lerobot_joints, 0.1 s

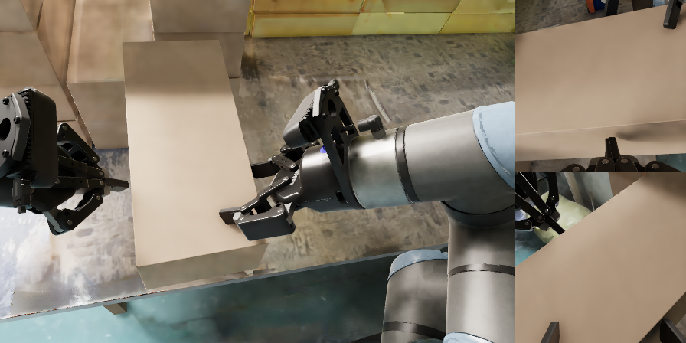R joints -34 -44 -137 -42 94 14, 286 -76 341, 34 65 -69, 74 -63 -23, 88. L joints -74 -58 -120 -96 48 113, 329 74 336, 14 -66 -74, -98 2 -21, 0. Camera 85 7 754, 47 -24 -85, -25 -96 13
{"right_j1.pos": -33.6, "right_j2.pos": -44.1, "right_j3.pos": -137.2, "right_j4.pos": -42.4, "right_j5.pos": 94.4, "right_j6.pos": 14.1, "right_grip.pos": 100, "left_j1.pos": -73.6, "left_j2.pos": -57.5, "left_j3.pos": -120.0, "left_j4.pos": -96.2, "left_j5.pos": 47.7, "left_j6.pos": 113.1, "left_grip.pos": 0}

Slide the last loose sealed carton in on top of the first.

{"right_j1.pos": -24.8, "right_j2.pos": -48.6, "right_j3.pos": -135.2, "right_j4.pos": -38.8, "right_j5.pos": 87.2, "right_j6.pos": 21.0, "right_grip.pos": 100, "left_j1.pos": -64.1, "left_j2.pos": -58.3, "left_j3.pos": -116.1, "left_j4.pos": -108.0, "left_j5.pos": 48.5, "left_j6.pos": 127.4, "left_grip.pos": 0}
